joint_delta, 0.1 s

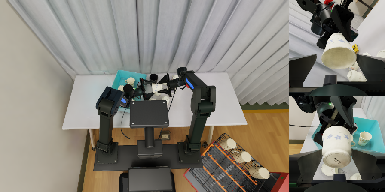R joints 2 119 84 -52 -63 93, 385 -74 223, 0 88 -48, 100 2 3, 58. L joints -22 123 48 74 51 -120, 387 -43 225, 33 -95 -1, -46 -15 -87, 82. Camera -84 23 993, 47 0 -88, 0 -100 0

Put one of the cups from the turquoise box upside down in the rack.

R497498500497501495459 L536483457508541503502
